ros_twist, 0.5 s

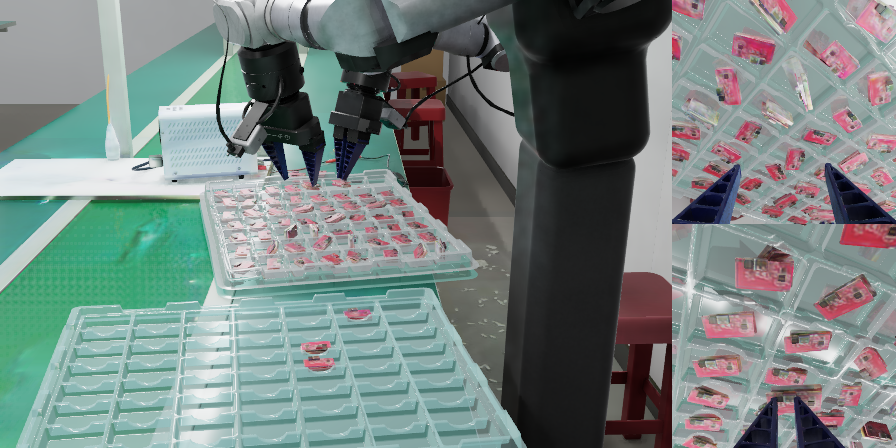R 286 -283 66, 18 16 -97, -58 81 3, 13. L 358 -95 110, -15 -21 -97, 80 -60 0, 57. Camera 283 1198 464, 1 -95 -32, -100 -1 0

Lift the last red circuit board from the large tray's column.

right_twist: {linear: {x: 0.070, y: 0.239, z: 0.049}, angular: {x: 0.02, y: -0.06, z: 0.47}}
right_gripper: {position: 0.004}
left_twist: {linear: {x: 0.000, y: 0.000, z: 0.000}, angular: {x: 0.00, y: 0.00, z: 0.00}}
left_gripper: {position: 0.058}
